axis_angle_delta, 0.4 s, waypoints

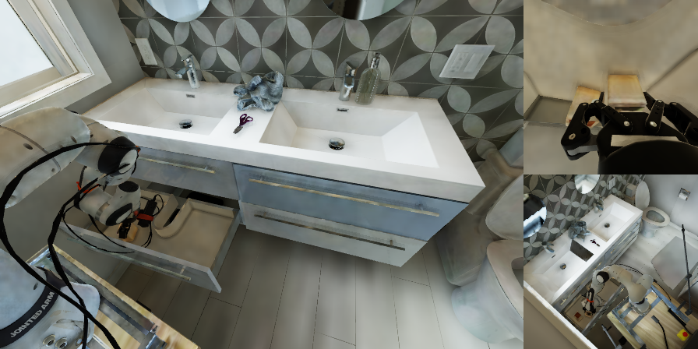R 284 391 -454, -23 40 -89, -87 -50 0, 86. Camera 122 -491 451, 61 35 -71, 45 -89 -5

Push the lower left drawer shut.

position: -0.2 -1.2 9.6; rotation: -0.63 -0.66 0.41 2.5; gripper: 8.6
